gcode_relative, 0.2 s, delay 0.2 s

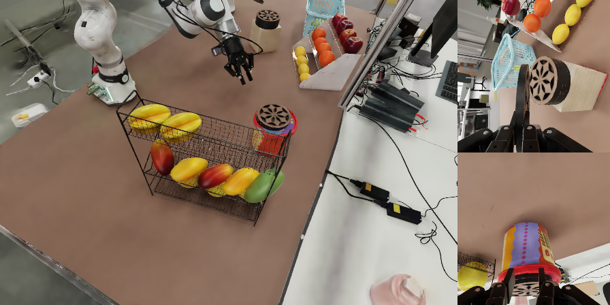R 564 -346 217, 65 -25 -72, 45 89 10, 32. L 306 143 327, 50 70 -51, -10 -53 -84, 10. Camera 855 -1143 871, -23 54 -81, 88 47 6

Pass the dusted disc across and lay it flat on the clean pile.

T1 G91 G1 X22.3 Y-13.8 Z3.7 A1.1 B3.3 C-1.6 S32.7
T2 G91 G1 X6.2 Y7.8 Z-7.7 A4.7 B-1.8 C-2.3 S0.1
